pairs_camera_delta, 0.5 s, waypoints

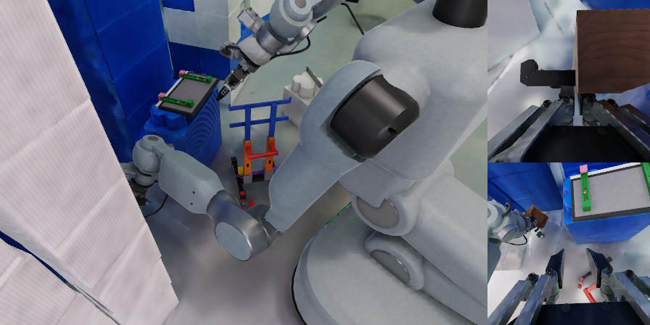R -65 -194 893, -58 49 64, 34 -58 75, 32. L -366 157 1028, -40 61 68, -35 -79 50, 5. Camera 1000, 0 -67 -75

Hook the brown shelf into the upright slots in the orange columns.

R: position x=+15 y=+25 z=-40 rotation rx=-3.4 ry=-2.1 rz=+1.5 grip=+1 | L: position x=+44 y=-41 z=-29 rotation rx=+9.4 ry=+2.0 rz=-2.0 grip=-5
